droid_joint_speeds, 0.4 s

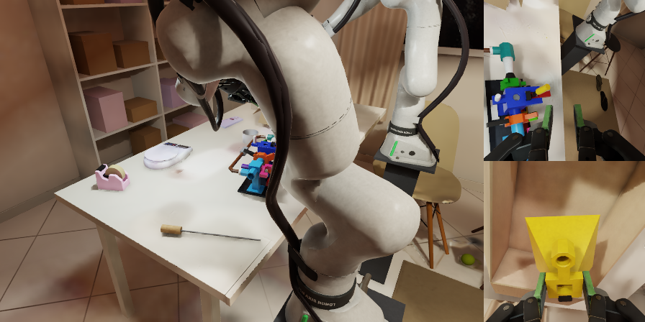R joints 16 7 -29 -124 -13 138 -111, 565 -650 213, 9 -24 -97, 95 32 1, 41. L joints -115 -29 81 -127 -31 124 65, 383 94 339, -38 -72 -58, -86 3 52, 24. Camera -104 936 642, 49 -73 -48, -83 -55 -1

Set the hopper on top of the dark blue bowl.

[0.04, 0.00, -0.04, 0.00, 0.01, 0.00, -0.01, 1.00, 0.00, 0.00, 0.00, 0.00, 0.00, 0.00, 0.00, 0.71]
